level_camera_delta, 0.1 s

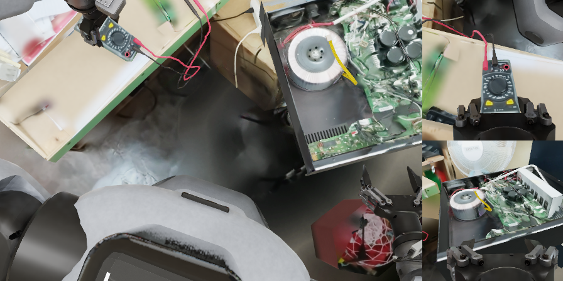R 360 861 76, 4 59 81, 100 -1 -4, 90. L -241 935 398, 1 100 0, -50 0 -87, 63. Camera 1002, 0 99 15, 100 0 0

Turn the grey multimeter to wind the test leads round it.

L500499497500519500490
